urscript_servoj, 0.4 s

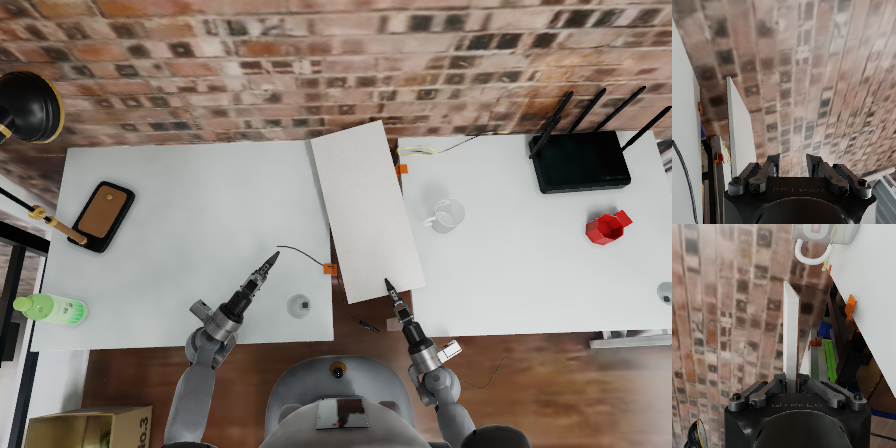R joints 77 -75 -157 95 81 -5 -40, 355 -140 58, 91 40 7, 14 -15 -98, 12. L joints -88 68 150 -90 -83 25 51, 418 148 143, 73 -63 27, -35 0 94, 31. Camera 168 5 1148, 31 -1 -95, -4 -100 0
servoj([1.3358, -1.3007, -2.7483, 1.6593, 1.4132, -0.0875, -0.6965]) # right
rq_move(225) # right
servoj([-1.5410, 1.1802, 2.6117, -1.5623, -1.4528, 0.4389, 0.8866]) # left
rq_move(177) # left

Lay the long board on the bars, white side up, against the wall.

servoj([1.3287, -1.4867, -2.8020, 1.6647, 1.4306, 0.0143, -0.5417]) # right
rq_move(255) # right
rq_move(174) # left
